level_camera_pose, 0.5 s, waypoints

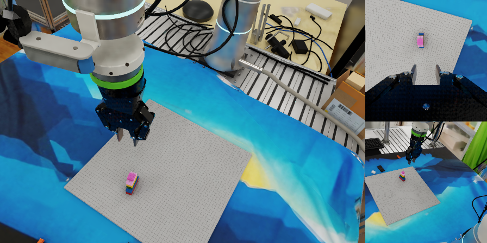R -68 506 330, 1 100 0, -96 1 30, 33. Camera 689, 8 79 60, 99 -10 0
R483626333501600500404501530033

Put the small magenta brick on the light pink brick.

done
